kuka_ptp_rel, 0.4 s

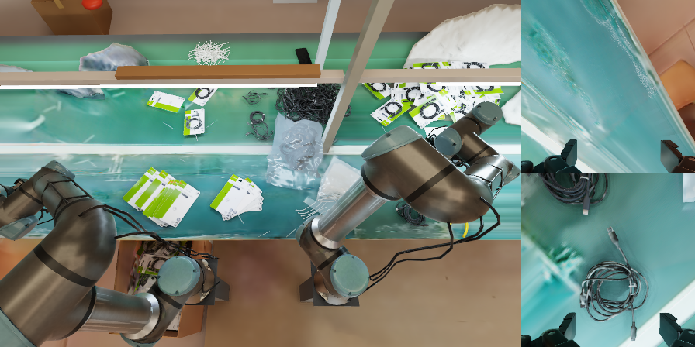R joints 34 -69 98 -123 -89 -12, 459 -693 137, 6 -6 -100, 69 73 0, 87. L joints 146 -83 110 -147 -91 1, 239 848 242, 29 41 -86, -82 57 0, 88. Camera -97 -4 1089, 46 2 -89, 1 -100 -1

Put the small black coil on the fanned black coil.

R: PTP_REL {A1 -4.59, A2 -3.40, A3 -7.44, A4 13.73, A5 -0.76, A6 -0.81}
R: GRIP(87.6)
